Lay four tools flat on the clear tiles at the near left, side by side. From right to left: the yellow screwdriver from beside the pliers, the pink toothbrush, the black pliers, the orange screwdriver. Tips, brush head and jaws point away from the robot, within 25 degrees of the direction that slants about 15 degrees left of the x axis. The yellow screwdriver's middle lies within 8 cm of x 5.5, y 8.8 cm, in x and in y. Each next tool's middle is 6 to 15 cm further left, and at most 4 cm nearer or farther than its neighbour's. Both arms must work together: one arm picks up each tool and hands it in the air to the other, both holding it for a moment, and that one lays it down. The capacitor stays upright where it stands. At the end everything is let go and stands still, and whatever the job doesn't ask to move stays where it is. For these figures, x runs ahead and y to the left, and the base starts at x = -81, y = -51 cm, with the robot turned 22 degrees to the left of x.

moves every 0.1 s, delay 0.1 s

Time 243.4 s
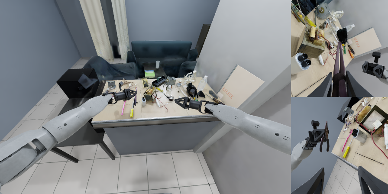C544 R558629372410516541535583543051e661590260 L487627392584522549543417463021e395597269 E497545

R529502503498502491500 L480501507499498508490
R530497506499502492500 L479501507499498508490e497496499
R532497507500502491500 L477504507497498510490e497496500
R538500507499502489500 L473506509497497512490
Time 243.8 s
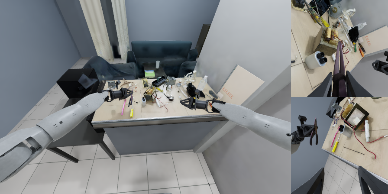C544 R569632373414529542546580539051e665586257 L479629395579535550555423467021e393594269 E497545

R529499505499502492500 L481503506498498508490
R531499506499502491500 L480500507498498508490
R533501505499502490500 L476502508497498510490
R538500507499502489500e505493493 L473503510497498512490
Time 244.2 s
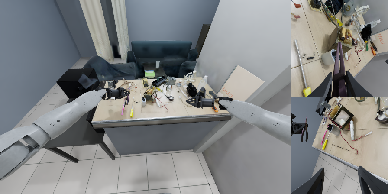C544 R581632375419540543556574537051e667582255 L471632397572547551565429472021e392592269 E497545

R529499506499502492500e504496494 L479500508499498508490
R531502505498503492500 L479500508499498508490
R532507502497502490500 L476504507497498510490
R538504504498502488500 L472505509497497512490
